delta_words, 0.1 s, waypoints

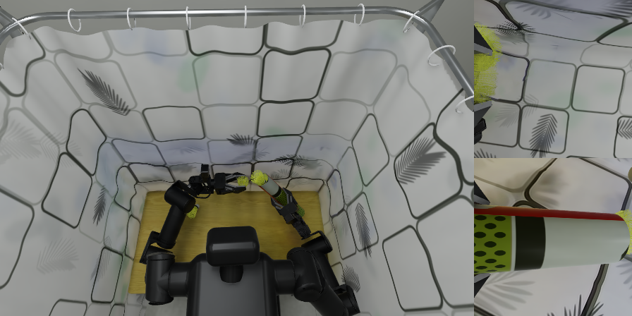R 193 1220 544, -50 -6 87, 77 -49 41, 66. L 18 1038 514, 99 -10 0, 0 -9 -100, 47. Camera 1436, -1 85 52, 100 1 0

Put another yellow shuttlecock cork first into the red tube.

R right 0 tipaway 0 close 42 L left 5 up 25 away 17 tipnear 2 ccw 3 tipright 10 close 20
